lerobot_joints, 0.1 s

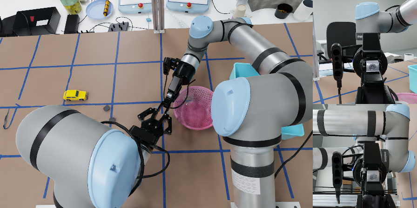R joints 97 -36 57 -23 -55 -90, 456 -24 188, -87 50 0, 0 0 -100, 29. L joints -117 -137 -134 90 88 0, 443 -16 188, 87 -49 0, -49 -87 0, 25. Camera 167 -10 806, 42 4 -91, -2 -100 -5
{"right_j1.pos": 97.2, "right_j2.pos": -35.6, "right_j3.pos": 57.4, "right_j4.pos": -22.9, "right_j5.pos": -54.7, "right_j6.pos": -89.7, "right_grip.pos": 33, "left_j1.pos": -117.4, "left_j2.pos": -136.9, "left_j3.pos": -134.3, "left_j4.pos": 89.9, "left_j5.pos": 87.9, "left_j6.pos": 0.1, "left_grip.pos": 29}

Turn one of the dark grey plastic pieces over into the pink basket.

{"right_j1.pos": 97.2, "right_j2.pos": -35.7, "right_j3.pos": 57.5, "right_j4.pos": -23.0, "right_j5.pos": -54.7, "right_j6.pos": -89.7, "right_grip.pos": 0, "left_j1.pos": -117.4, "left_j2.pos": -136.9, "left_j3.pos": -134.3, "left_j4.pos": 89.8, "left_j5.pos": 88.0, "left_j6.pos": 0.1, "left_grip.pos": 5}
